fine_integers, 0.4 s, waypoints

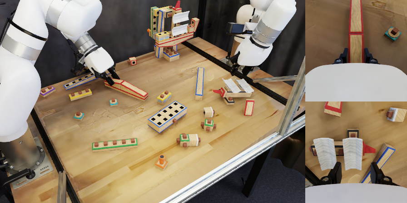R -187 -275 150, 28 7 -96, 37 91 18, 50. L 194 94 38, -66 -27 -70, -38 92 1, 31. Camera -679 499 700, 63 -45 -64, -58 -82 0
-18682,-27512,14973,5808,28077,1850,4964,19432,9434,3845,4648,-23093,1858,3121

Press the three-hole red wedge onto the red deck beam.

-18663,-27497,14970,5809,28083,1863,4994,19344,9773,3361,4726,-23091,1690,4982
